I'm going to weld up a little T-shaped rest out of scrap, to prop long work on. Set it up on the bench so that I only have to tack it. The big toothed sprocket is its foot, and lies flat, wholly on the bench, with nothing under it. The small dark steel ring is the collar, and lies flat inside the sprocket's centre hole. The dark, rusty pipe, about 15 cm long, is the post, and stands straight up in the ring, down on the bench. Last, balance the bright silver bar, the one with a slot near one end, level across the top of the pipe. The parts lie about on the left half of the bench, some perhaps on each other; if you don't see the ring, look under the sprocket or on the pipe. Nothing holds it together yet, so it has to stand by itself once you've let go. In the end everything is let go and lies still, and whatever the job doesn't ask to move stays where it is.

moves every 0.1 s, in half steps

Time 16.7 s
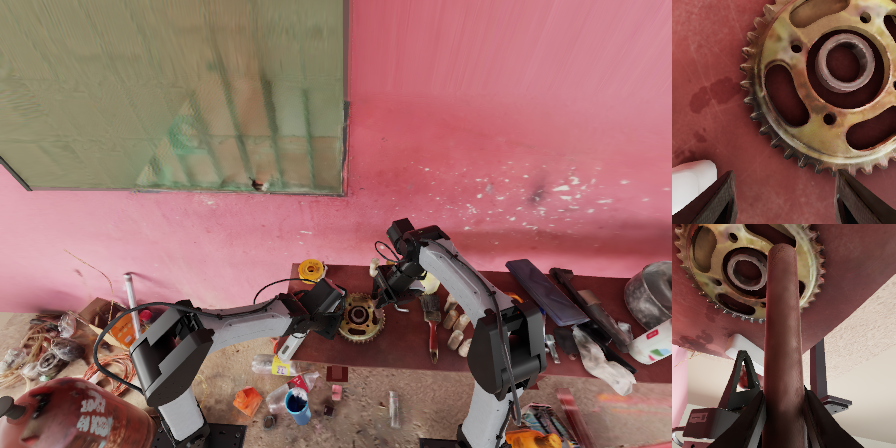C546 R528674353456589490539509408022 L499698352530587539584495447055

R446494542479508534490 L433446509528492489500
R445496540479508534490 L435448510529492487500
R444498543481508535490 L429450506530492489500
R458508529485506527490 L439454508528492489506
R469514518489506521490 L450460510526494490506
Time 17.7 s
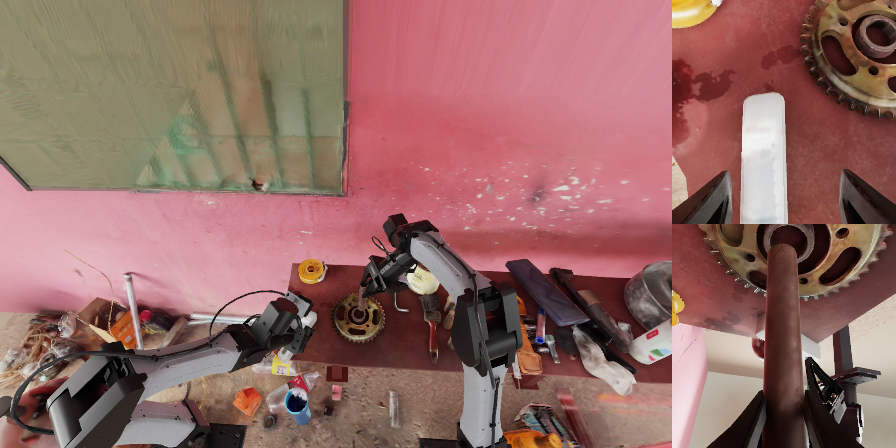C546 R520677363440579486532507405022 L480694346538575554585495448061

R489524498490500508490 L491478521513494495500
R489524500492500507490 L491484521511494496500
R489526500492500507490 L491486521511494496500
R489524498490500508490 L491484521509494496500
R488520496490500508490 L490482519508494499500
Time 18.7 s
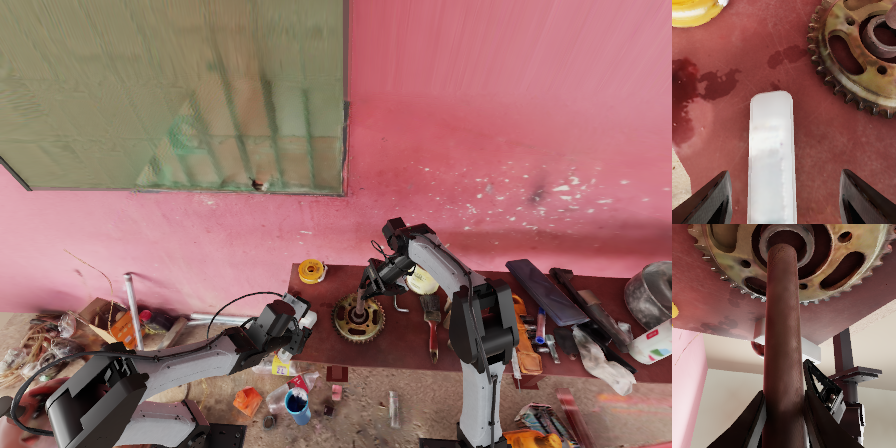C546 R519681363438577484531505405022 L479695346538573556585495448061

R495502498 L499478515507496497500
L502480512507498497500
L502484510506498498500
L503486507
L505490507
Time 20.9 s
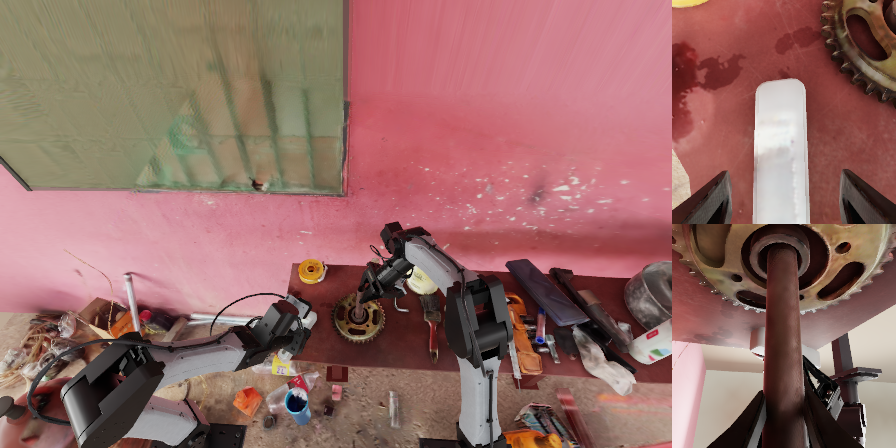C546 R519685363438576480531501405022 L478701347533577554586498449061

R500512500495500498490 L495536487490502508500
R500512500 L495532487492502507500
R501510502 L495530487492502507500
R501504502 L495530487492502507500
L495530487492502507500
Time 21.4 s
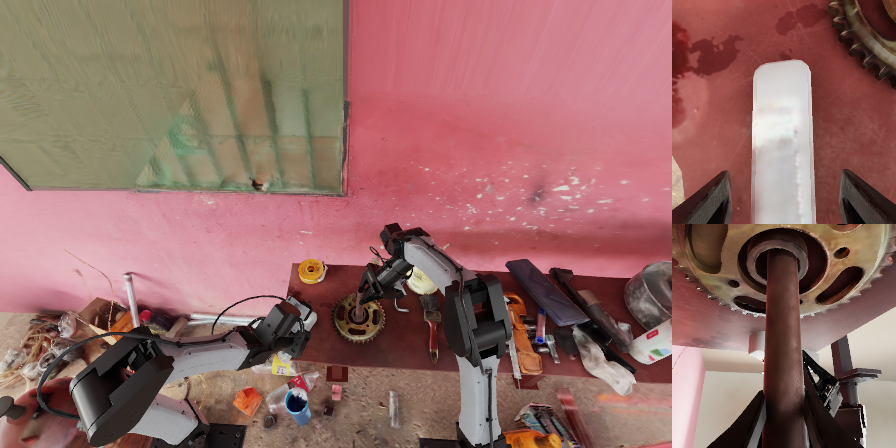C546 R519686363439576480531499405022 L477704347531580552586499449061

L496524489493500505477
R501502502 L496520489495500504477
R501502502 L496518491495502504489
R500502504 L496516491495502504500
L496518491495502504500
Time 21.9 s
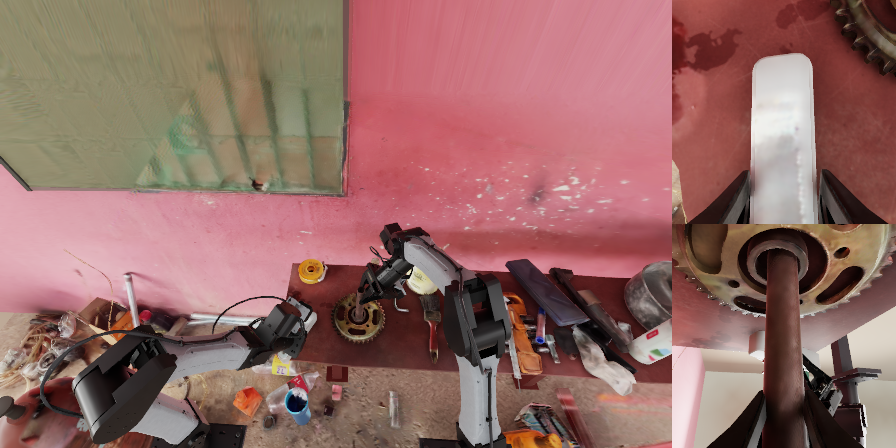C546 R519686363439576479531499405022 L477705346530580551586500449038

L498516490
L496514491497500503478
L499510492496500501478
L496508495498500501486
L496508495498500501486
L498508494498500501486
L498508494
L496508495
L496508495
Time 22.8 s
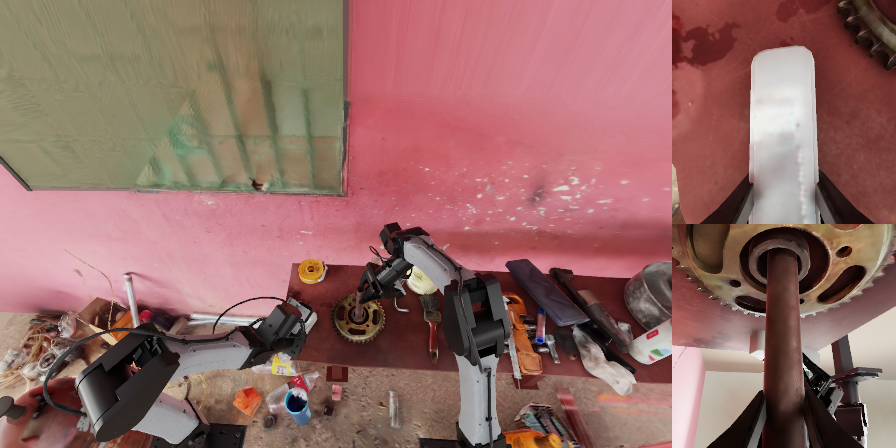C546 R519686363438576479531499405022 L477706346530581551586500449031

L495508493
L495508493
L495508493
L495508493
L495508493
L495506493
L495506493
L495506493
L495506493
L496506495
R502500499500500500540 L495506493
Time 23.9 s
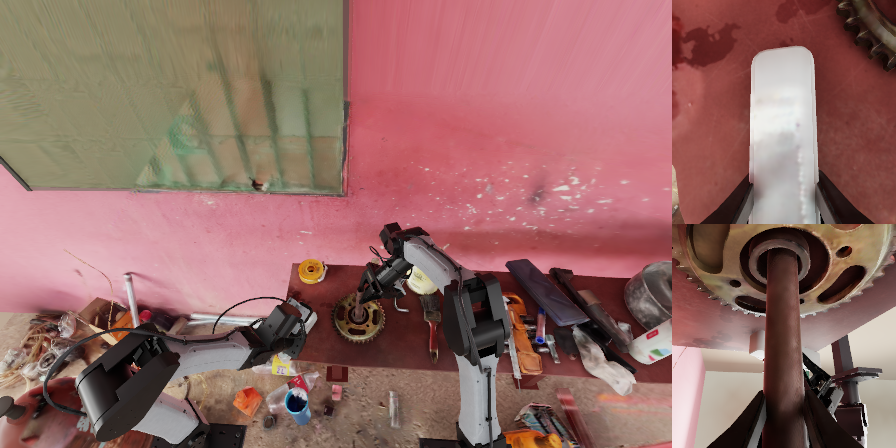C546 R519687363439576479531499405030 L477706346530581551586500449031

R499500498500500500540 L495506493
R499498498501500502523 L496506495
R497492499 L496506495
R499490496 L495506493
R499490496 L495506493
R506488498500500500500 L496506495
R515484499 L496506495
R526466507499500498500 L507476508506500493490
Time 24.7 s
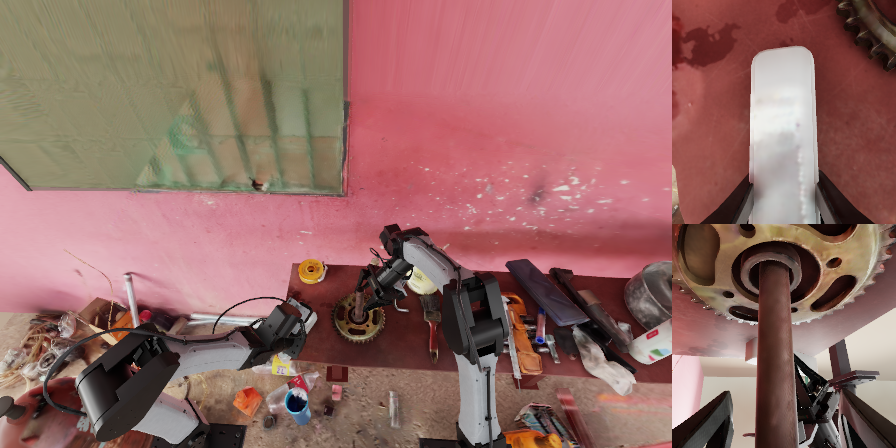C546 R520687362441577477530495405060 L477706346530581551586500449031

R536448516 L519444521518500485490
R540444521508504505500 L525416527522498479490
R544458513508510510500 L529388532527498475490
R545458500505514513500 L537362540533498470490
R531458492505510513500 L537370540532498471490
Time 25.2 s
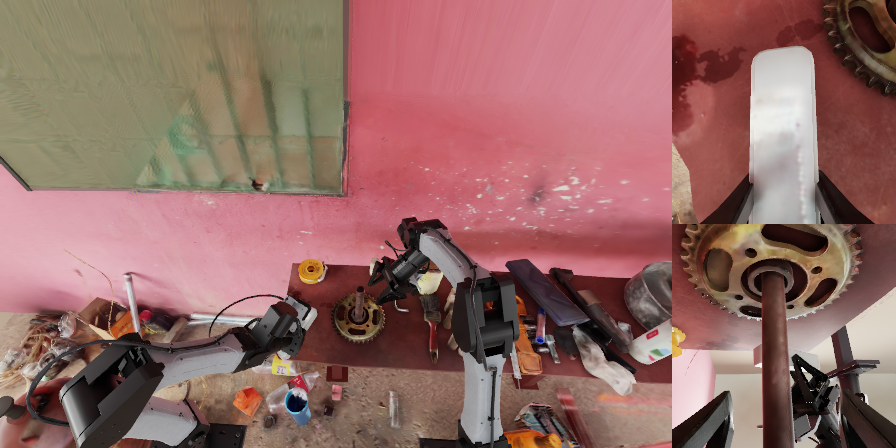C546 R529681364438576480524495403060 L477700347534576555586498449031

R531454490506514517500 L531364531527494475490
R532458490504520522500 L526354522522492479490
R527466492503516518500 L529360530524492478490
R511470496502510512500 L536366544529492474490
R510470494503512514500 L530366540527490475490
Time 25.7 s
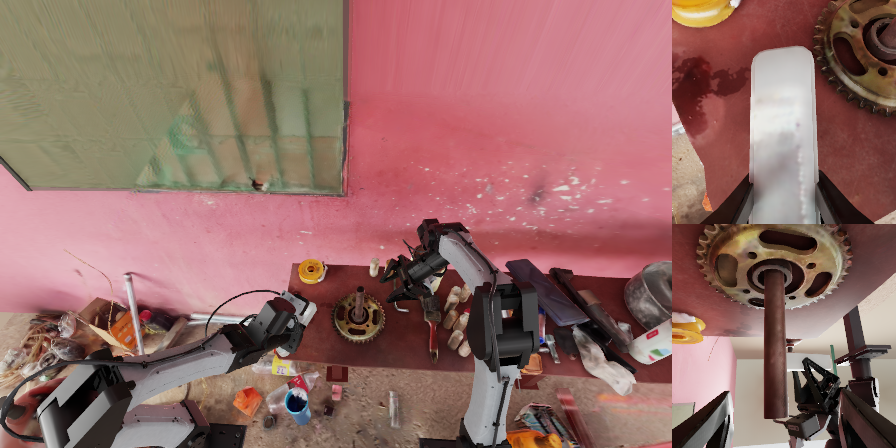C546 R536677364430571487515497401060 L477692346534576556587497451031

R523464493503518520500 L543360535520488479490
R521464492502516516500 L547364538522488479490
R512466498502512512500 L547372544527490475490
R515466494502514516500 L549376543520486479490
R521464492499518520500 L549380539516484485490
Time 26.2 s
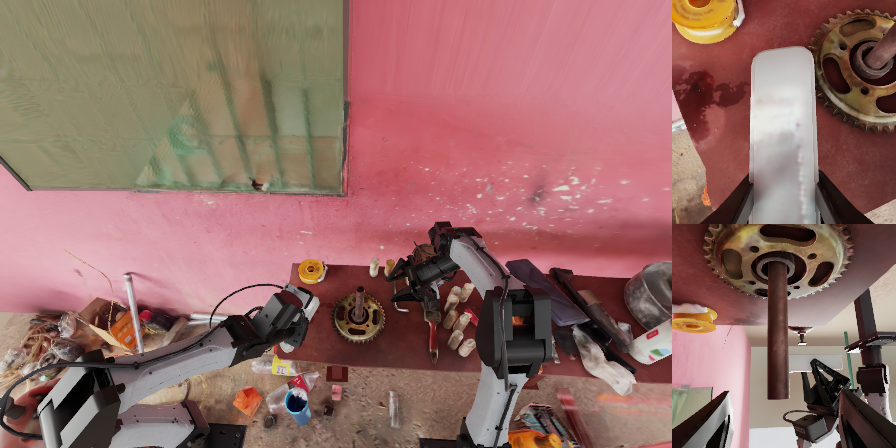C546 R540675363424565494506498400060 L481684346531577556589497455031

R523460493502518521500 L575366550518484480490
R514466497504514516500 L562376549521486477490
R507468495503510514500 L564380548520484479490
R507470495501510513500 L564386544517482483490
R507474495500508511500 L581376548516480481490
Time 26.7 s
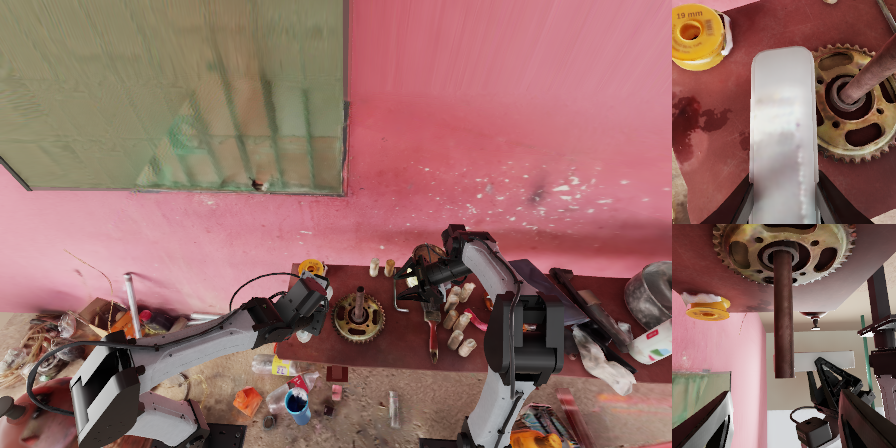C546 R543671363420560500499498400060 L492677350528578556591497459031

R502478495501506508500 L587364553517480478490
R498480494502504506500 L562376545519482478490
R498482494502502506500 L548386542522484479490
R498480494502502506500 L549386539519482482490
R499482496504502505500 L568378544517482483490
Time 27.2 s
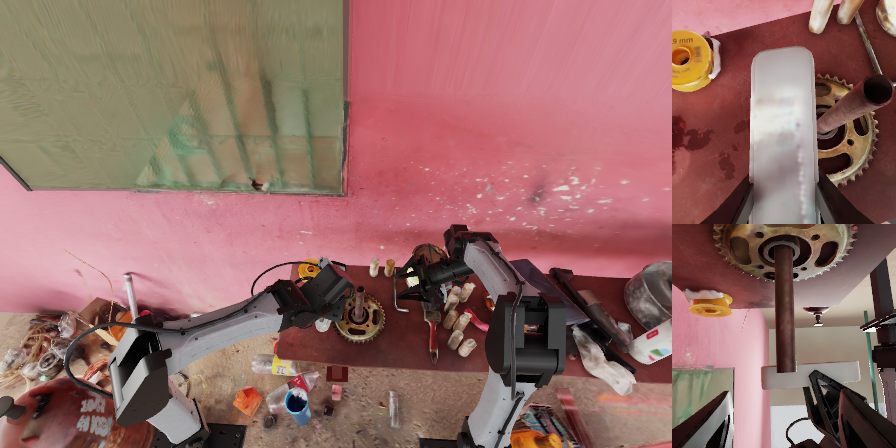C546 R543670363419558501497498400060 L503670354524579557594496466031

R500484496 L565378541520484479490
R501490497 L563374540519484478490
L553378538518482480490
L551384538520484479490
L547402533517484483490
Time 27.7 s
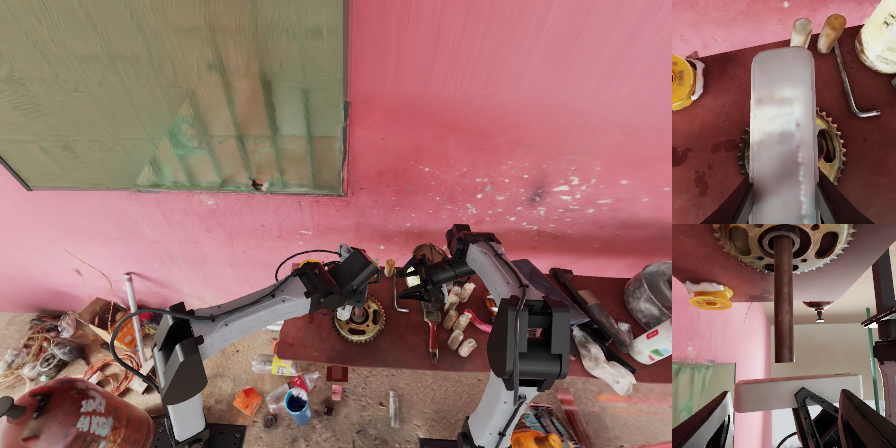C546 R543668362418557502497499400060 L514663359521579558596495471031

L539418528513486489490
L536426527511486489490
L526424524515488488490
L517424521516490485490
L512422519518492485490
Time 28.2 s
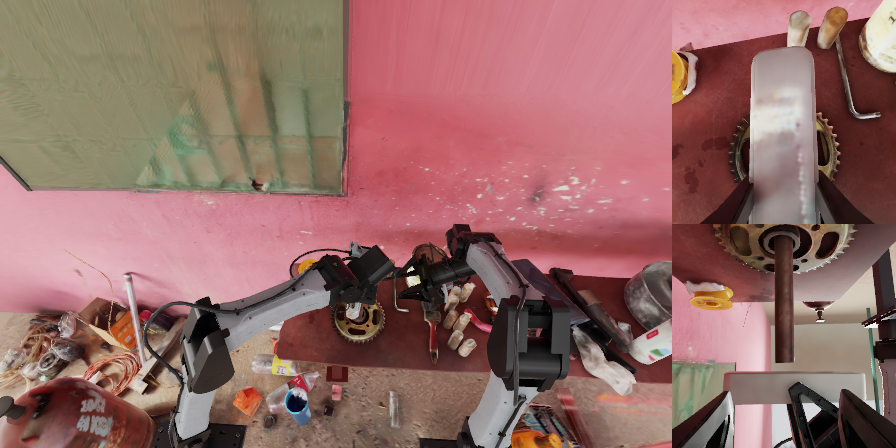C546 R544669363418557502497499400060 L518665360516582555597498475031

L509426518518494485490
L509432518518494487490
L509436518517494487490
L509440518517494487490
L509438518517494487490
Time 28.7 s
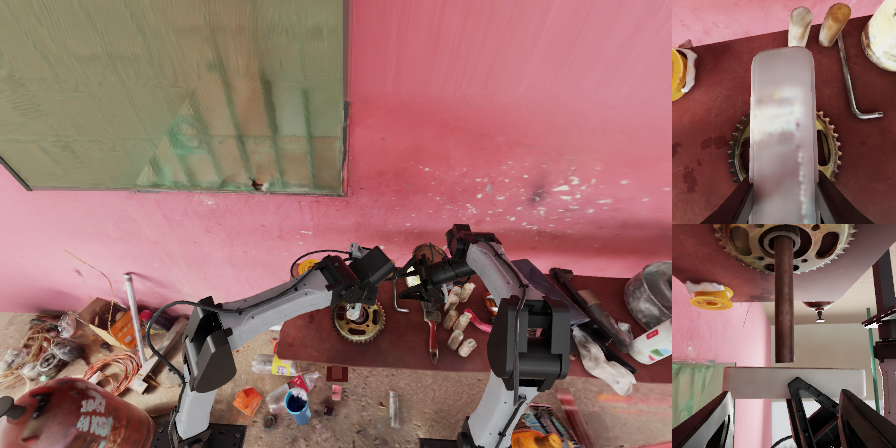C546 R544669363418557502497499400060 L518666360515583554597498476031

L508432516518494487490
L506430517518494487490
L506430517518496487490
L506430517518496487490
L506432517518496487490
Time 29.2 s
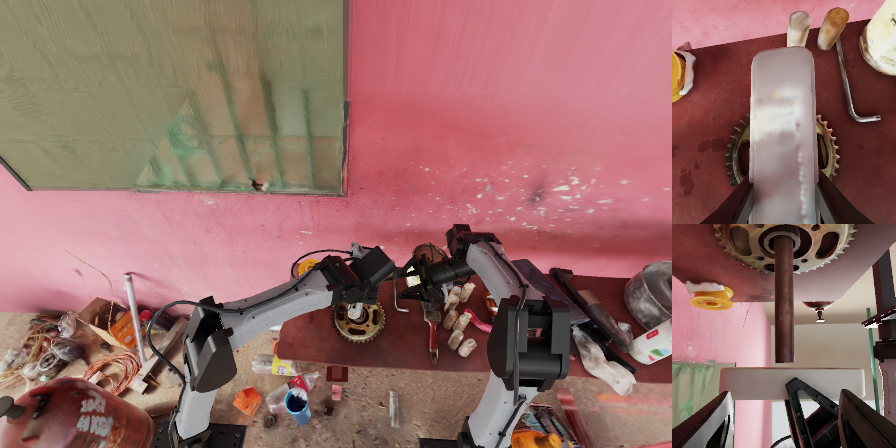C546 R544669363418557502497499400060 L519666361516582556597498476031

L503434514515496490490
L504438509513496489490
L502446506511498489490
L498466501506498493490
L497474499504500494490
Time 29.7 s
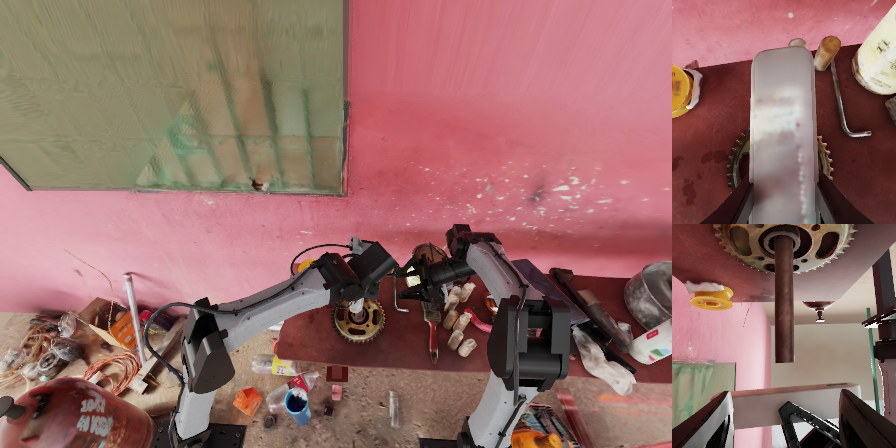C546 R544669363418557502497499400060 L519660362517578560597496478031

L500482500
L500488500
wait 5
L499504498
hold
L499504498
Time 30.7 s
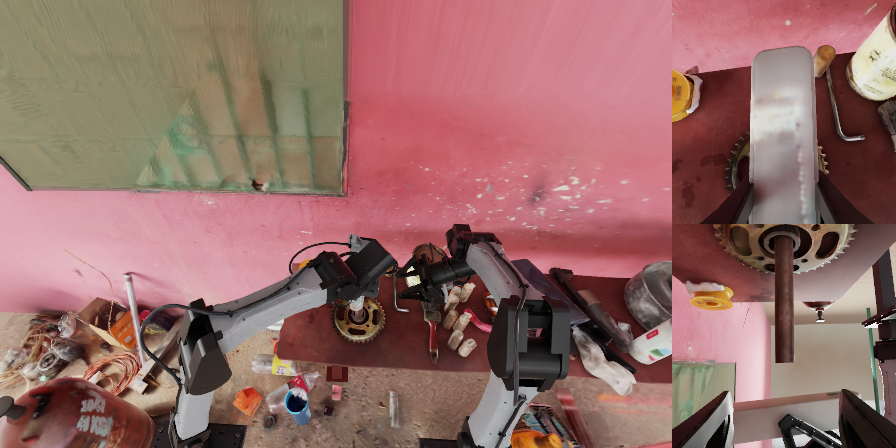C546 R544669363418557502497499400060 L520658362519577561597494478031

L499504498
L499504498
L499516503497500503490
L498526507496500506490
L498526507496498506490
L498532507494500507490
L501540508495500508490
L502546506493500509490
L503550507494500511490
L503554507492500512490
L503558507492500512490
L505560507492500512490
L505560507492500512490
L505560507492500512490
L505560507492500512490
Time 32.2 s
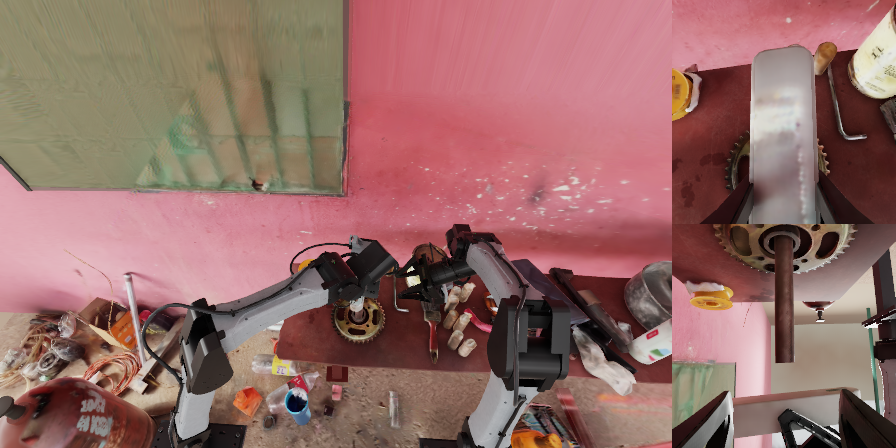C546 R544669363418557502497499400060 L520659362518577561597495478031

L505558507492500512490
L503556507492500512490
L503554507494500511490
L502550506494500511490
L502550506494500511490
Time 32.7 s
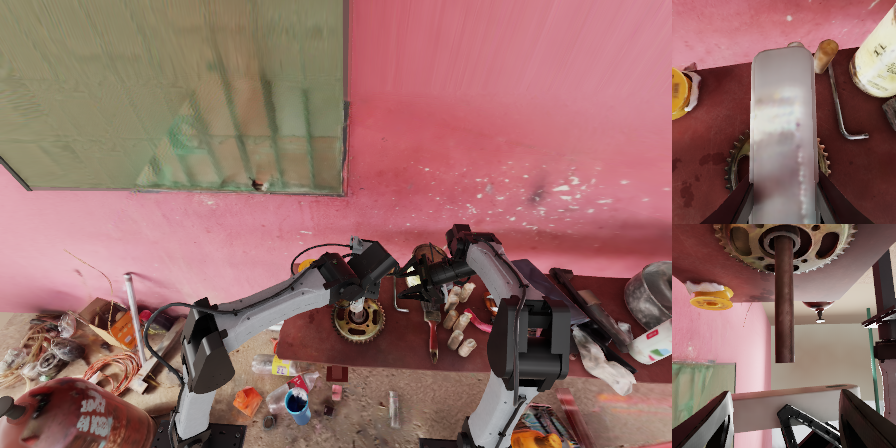C546 R544669363418557502497499400060 L520660363517578561597495478031

L502550506494500511490
L502544506495500508490
L500526504496500506490
L497508503
L497500503
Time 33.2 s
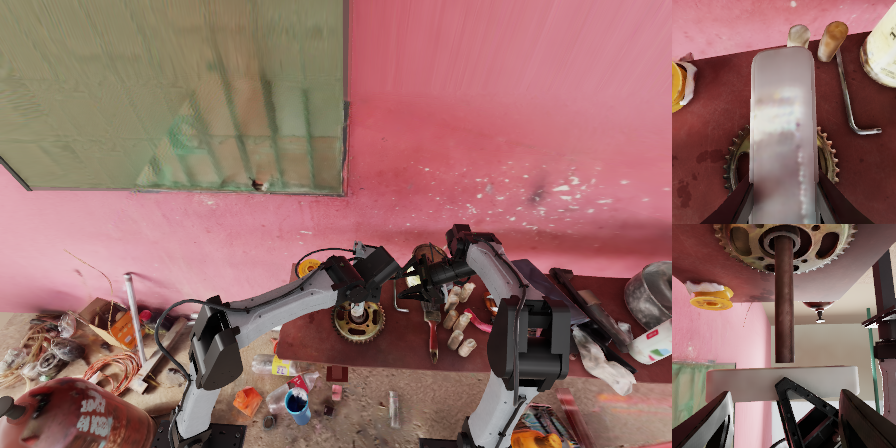C546 R544669363418557502497499400060 L521666363514580558597499478031

L496498501
hold
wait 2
L499506498499500503490
L499514496497500503490
L499518496
